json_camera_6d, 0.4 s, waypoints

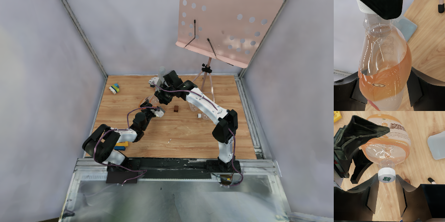R -34 -70 885, -65 11 76, 33 -85 41, 29. L -103 -47 959, 37 -78 51, 61 61 50, 57. Camera 964, -3 -49 -87
{"right": {"position": [-0.034, -0.070, 0.885], "rotation": [-0.690, -0.511, -0.513, 0.328, -0.852, 0.407], "gripper": 0.029}, "left": {"position": [-0.103, -0.047, 0.959], "rotation": [0.698, -0.129, -0.704, 0.614, 0.614, 0.496], "gripper": 0.057}}

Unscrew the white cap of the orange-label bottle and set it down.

{"right": {"position": [-0.020, -0.072, 0.862], "rotation": [-0.720, -0.352, -0.599, 0.197, -0.930, 0.310], "gripper": 0.000}, "left": {"position": [-0.102, -0.050, 0.954], "rotation": [0.684, -0.111, -0.721, 0.625, 0.600, 0.500], "gripper": 0.018}}
